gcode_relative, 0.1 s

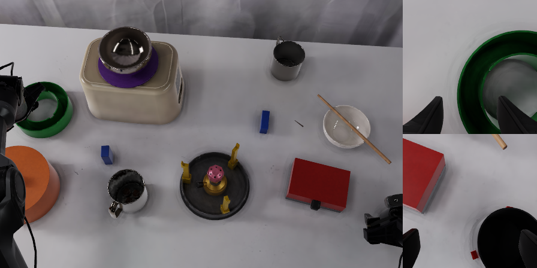R 259 -376 111, 58 3 -81, 16 -98 8, 92. L 458 484 82, 22 31 -92, 79 -61 -1, 48. Camera 5 6 981, 43 3 -90, 7 -100 0

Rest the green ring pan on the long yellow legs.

T1 G91 G1 X0.3 Y-7.4 Z-0.5 A0.3 B1.0 C0.3 S93.5
T2 G91 G1 X0.0 Y0.0 Z0.0 A-0.1 B0.1 C-0.1 S47.9
